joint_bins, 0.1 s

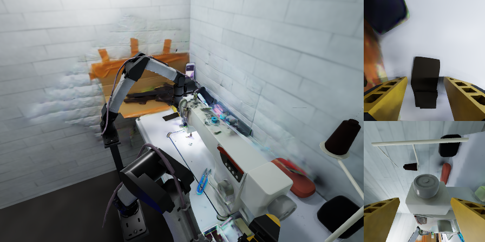R joints -66 119 51 77 -78 100, 312 -540 169, 98 21 4, 4 2 -100, 93. L joints 0 127 95 -58 0 -6, 418 244 12, -1 0 -100, 11 -99 0, 66. Camera 19 -639 680, 35 72 -60, 90 -43 0

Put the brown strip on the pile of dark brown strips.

128 128 128 128 128 128 255 128 128 129 127 128 128 166
